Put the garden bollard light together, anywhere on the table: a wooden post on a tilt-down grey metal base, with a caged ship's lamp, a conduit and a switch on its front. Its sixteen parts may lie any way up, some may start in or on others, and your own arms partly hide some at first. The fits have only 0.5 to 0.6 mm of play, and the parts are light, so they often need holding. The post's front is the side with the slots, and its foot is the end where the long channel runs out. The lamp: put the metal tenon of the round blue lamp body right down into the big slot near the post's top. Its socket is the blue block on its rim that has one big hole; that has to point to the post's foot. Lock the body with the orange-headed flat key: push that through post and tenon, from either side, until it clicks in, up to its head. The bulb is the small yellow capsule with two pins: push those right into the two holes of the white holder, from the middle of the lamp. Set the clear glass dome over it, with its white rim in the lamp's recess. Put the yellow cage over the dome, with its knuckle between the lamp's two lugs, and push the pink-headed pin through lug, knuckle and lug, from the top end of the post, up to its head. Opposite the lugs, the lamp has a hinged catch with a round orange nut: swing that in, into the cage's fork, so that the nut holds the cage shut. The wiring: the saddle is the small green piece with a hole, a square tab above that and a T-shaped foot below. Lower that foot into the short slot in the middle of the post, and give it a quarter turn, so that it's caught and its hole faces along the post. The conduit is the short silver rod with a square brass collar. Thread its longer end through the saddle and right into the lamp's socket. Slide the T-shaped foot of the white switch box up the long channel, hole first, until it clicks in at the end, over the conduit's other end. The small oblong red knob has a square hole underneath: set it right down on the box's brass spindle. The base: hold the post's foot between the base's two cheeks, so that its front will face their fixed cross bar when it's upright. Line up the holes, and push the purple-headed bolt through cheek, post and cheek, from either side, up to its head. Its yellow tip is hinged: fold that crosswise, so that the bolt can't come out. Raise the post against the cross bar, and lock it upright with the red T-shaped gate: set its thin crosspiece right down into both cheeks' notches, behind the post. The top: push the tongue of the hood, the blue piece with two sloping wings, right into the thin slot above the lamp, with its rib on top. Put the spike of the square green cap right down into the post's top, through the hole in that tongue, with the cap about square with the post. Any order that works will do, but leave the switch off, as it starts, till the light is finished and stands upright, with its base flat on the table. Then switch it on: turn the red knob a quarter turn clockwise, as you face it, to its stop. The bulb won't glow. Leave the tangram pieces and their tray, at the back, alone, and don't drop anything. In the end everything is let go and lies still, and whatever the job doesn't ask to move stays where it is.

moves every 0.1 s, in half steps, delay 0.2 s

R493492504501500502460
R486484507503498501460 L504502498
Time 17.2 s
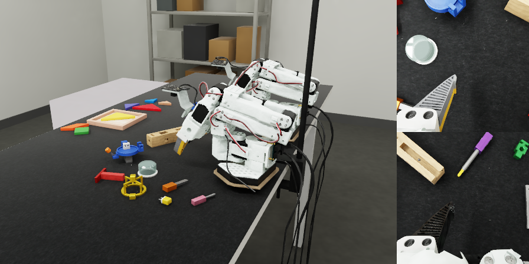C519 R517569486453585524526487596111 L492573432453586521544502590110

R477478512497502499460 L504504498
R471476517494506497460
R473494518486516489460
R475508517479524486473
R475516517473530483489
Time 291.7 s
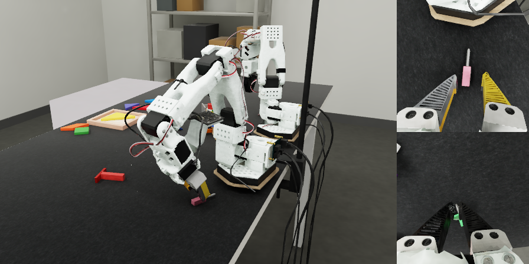C519 R541564525499600500557500582000 L502575390534586539564509424024

L507516501500502504500
L507512496501502506500
L506508495503500505500
L502506495
L498504496
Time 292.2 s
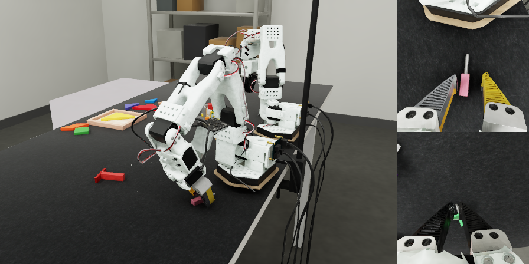C519 R541564525499600500557500582000 L503578391532586540565510425024

L496502497
L495502496
L498502496
L495502496
L496500497
hold
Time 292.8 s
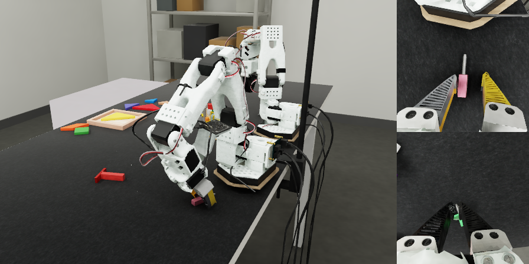C519 R541564525499600500557500582000 L504579391532586540565511425024

hold
L499500498498500501476
L500500500500500500476
L500500500500500500486
L500500500500500500492
L500500500500500500492
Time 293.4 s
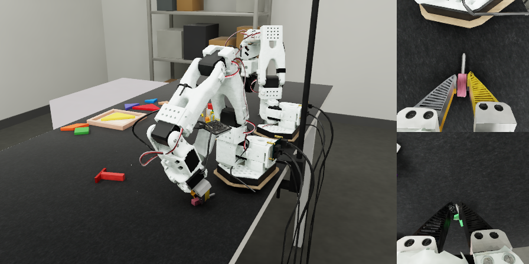C519 R541564525499600500557500582000 L503579391531586540565511425009

L500500500500500500492
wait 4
R482484505507506501540 L492490502497514508492
R462470509513514504540 L483482502495528516492
R434452507521522510530 L472484508499558525492
R416444503523528513511 L467488515506582529492
R406450484514530518500 L462490518508588528492
R405462464505534518500 L461492520508588528492
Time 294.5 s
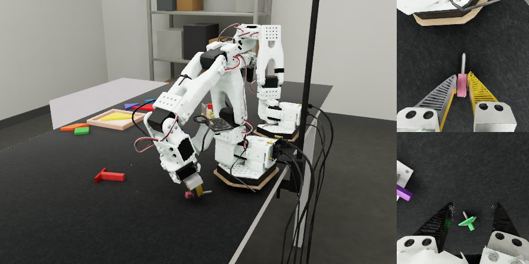C519 R530556527495599512572495569040 L498576392530591529528521406009

R413484441494534514500 L464492526509590527492
R425504424484534508500 L466490529510592524492
R442524415480532501500 L467490533509590522492
R455540413481530499500 L471490535508590520492
R475558418486524494500 L473490539508592520492
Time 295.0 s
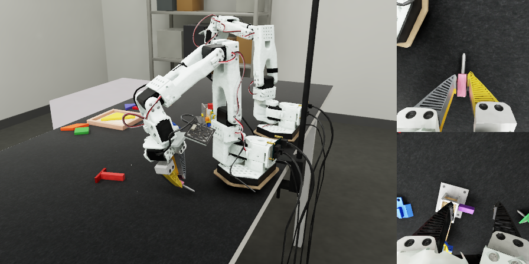C519 R512553514490599510591505541040 L490574398527595515450527417009

R495572421486518491500 L476490540508592520492
R505574436487516489500 L479490542509592518492
R508570451490512489500 L483490545508592516492
R505556470495504494500 L485490549507594517492
R504544487497498495500 L488490551507594517492
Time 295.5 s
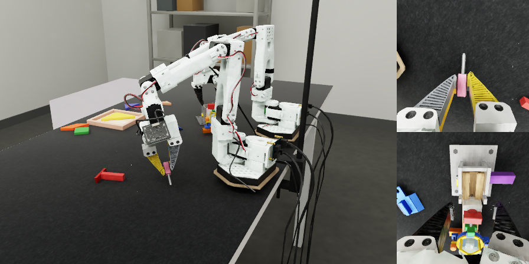C519 R508570495496600500598504517040 L483572410517599503401517498009

R505524497 L495490552506592515492
R512512501 L499490555504592516492
R510508502500498500478 L504490559504594516492
R509504500500500500478 L506490560505594518492
R506504495498498496485 L513492561504592521492
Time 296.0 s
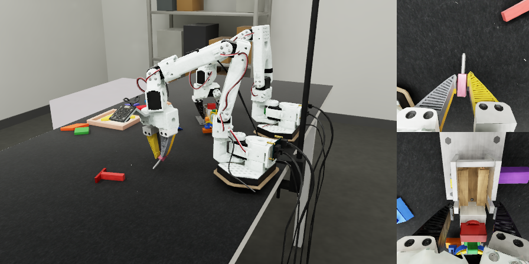C519 R509576494498600499599502517037 L481570423504600499429504570009

R502508487496498493493 L519492562504592521492
R502506490497498495493 L527492565504594521492
R503506492497498495493 L535494567507592521492
R503506492 L549496572510592524492
R503506494 L558494573513592525492
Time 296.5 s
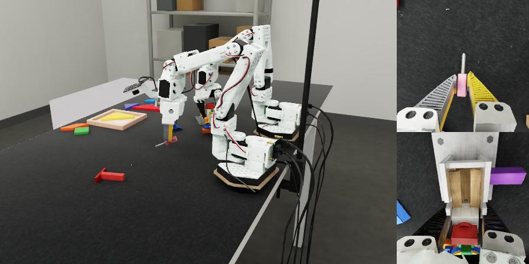C519 R510576494498600499599502516026 L487568441487599508518494598009

R503506494 L575496571518584522492
R503508492 L589498567523578518492
R502506495 L598500555527576513492
R502504495 L605500542528572510492
R502504495 L600504527525566505492
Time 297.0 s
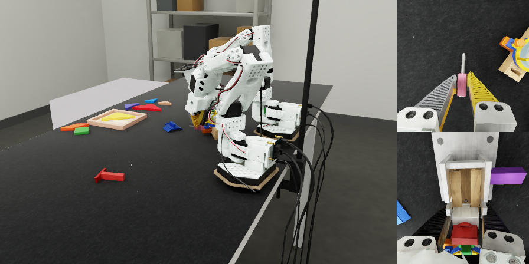C519 R510576494499600499599502516026 L508567460485591538583490555009

R502504495 L591506518524558503492
R503504496 L549514515513530500492
R503504496 L507520517503504501492
R502504495 L495516507
R502504495 L499504503
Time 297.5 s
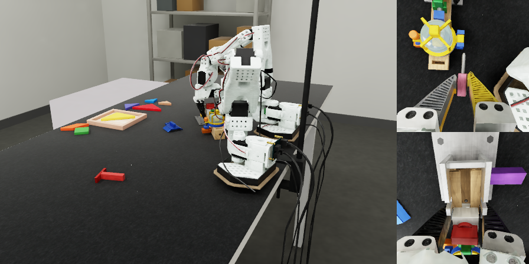C519 R510576494499600499599501516026 L525570466501583555597487518009

R503504496 L497498504
R503504496
R502504495
R502504495
R503502496
R503504496
R502504495
R502504495
R503502496
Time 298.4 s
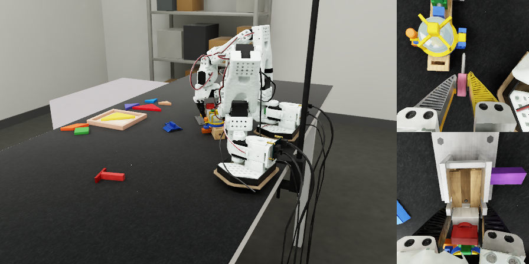C519 R510576494499600499599501516026 L525570466501584555597487519009

R503504496 L497502499498500501492
R500504496 L495504496494498501492
R503504496 L496500502496498500492
R503502496 L497498508500500500492
R503504496 L497502504
R503504496 L498502501
R503502496 L499500503
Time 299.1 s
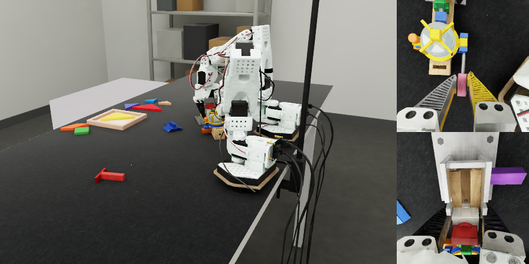C519 R510576494499600499599501516026 L524570467500584554597488519009

R503502496 L497500504
R503504496 L499498503
R503504496 L500498504
R503502496 L501500506502500499492
R503502496 L498500510
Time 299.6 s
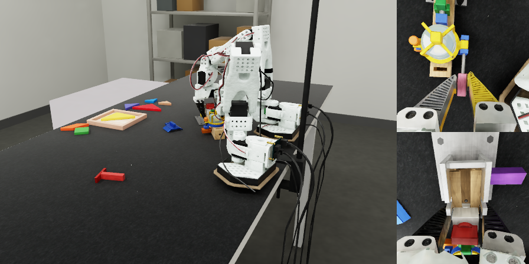C519 R510576494499600499599501516026 L524570468500584555597488519009

R503504496 L497500511
R503504496 L497500508
R503504496 L498500510500500500492
R503502496 L498498514
R503502496 L497500508
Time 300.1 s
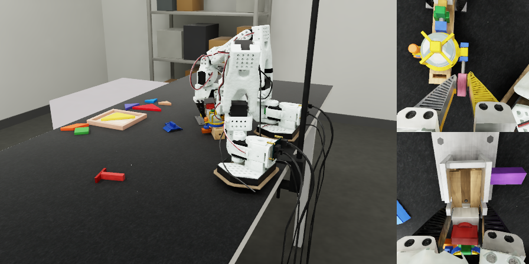C519 R510576494499600499599501516026 L523570471499584555597488520009

R503504496 L497500508
R502504495 L498500513
R502504495 L498500510
R503502496 L499496507502500499492
R503504496 L499492507504500500492
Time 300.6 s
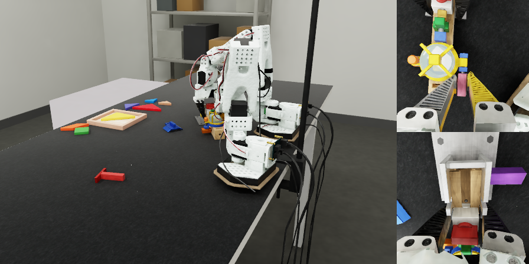C519 R510576494499600499599501516026 L523570473499584555597488520009

R503504496 L500492504
R503502496 L499494503
R503502496 L499496503
R503502496 L500494504
R503504496 L500494504
R503504496 L499496503
R503502496 L499496503
R503502496 L499496503
R503504496
R501502497
R503502496
R501502497
R503504496
R501502497 L499500498498500501514
R503502496 L500504496498502501508
R503502496 L499506494496502502505
R503502496 L499516485491500500500
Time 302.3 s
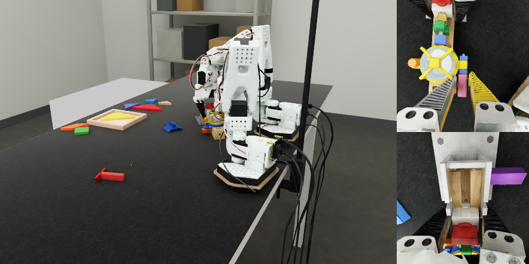C519 R510576494499600499599501516026 L522568474498582557597488520017

R503502496 L500514487493500499500
R503502496 L500514487491500500500
R501502497 L502510490493500499500
R503502496 L502510490493500499500
R501502497 L502512487493500499500
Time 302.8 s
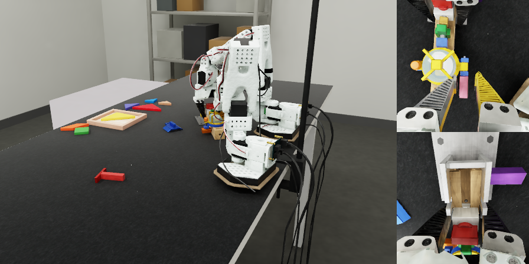C519 R510576494499600499599501516026 L522569474498582557597489520017

R501502497 L503512489493500499500
R503502496 L501508493
R501502497 L502506495
R503502496 L502506495
R501502497 L501504497
R501504497 L501504497
R501502497
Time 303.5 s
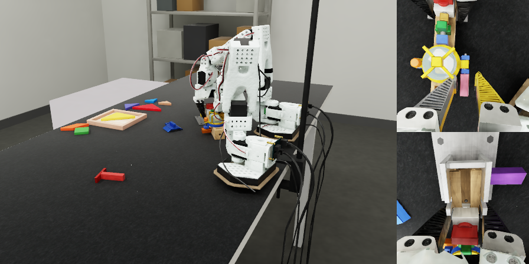C519 R510576494499600499599501516026 L522569473498583556597489520017

R503502496
R494496501502500504514
R487492505504500507510
R487492505503500505507
R486490507504502507500
R488490508504502507500
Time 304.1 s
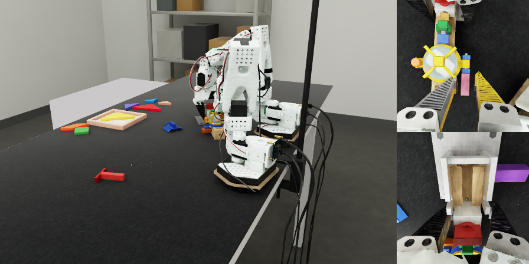C519 R510577493501600497598500518036 L522570473498583555597489520017

R490490507504502507500
R490490507505502509500
R488490508505502509500
R490490507504502507500
R492490506504502507500
R494494505
R496494505
R498496501
hold
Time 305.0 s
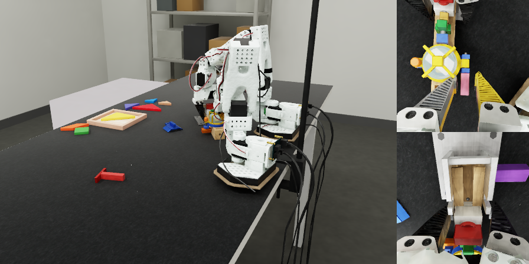C519 R509577493500600498598500518036 L522570473498583555597489520017

hold
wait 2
R498480501
R498460501501500502500
R499442516501506502500 L495484491
R500432531499514498500 L493468483503498501500
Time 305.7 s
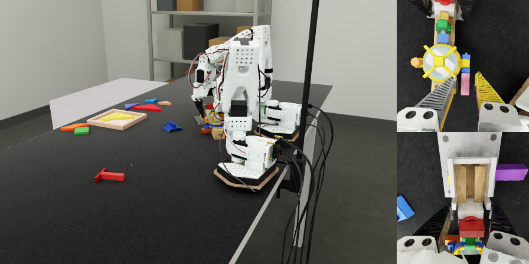C519 R508572494498600499598502518036 L522570473498583555597489520017

R509434538500520500500 L463448508526488507500
R521442536499524498500 L434442530545480513500
R534462518499522498500 L421458534551478521500
R542482503499518498500 L416474534552476522500
R531494495496510497500 L424496519539478523500
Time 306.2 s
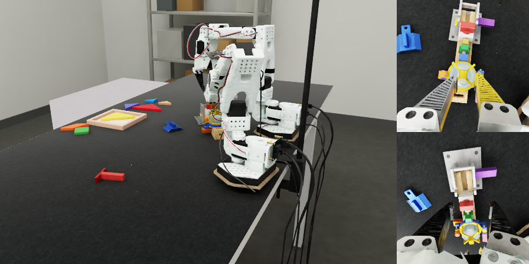C519 R510557500497600500600503506036 L513560476487569571596490527017

R515502499496504497500 L431506511532480522500
R509506500 L441514508525482518500
R509504500 L450522508523486518500
R507504501 L460534505517488516500
R507504501 L465544502514490513500
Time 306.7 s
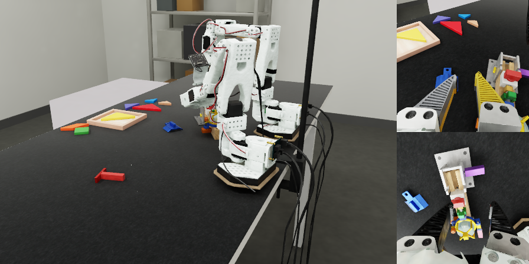C519 R513555500497600501600503501036 L494561481461536585590497543017

R504504500 L471548501511492512500
R504504500 L479548502509494509500
L486534503505496506500
L488524504505498506500
L493508504505498506500
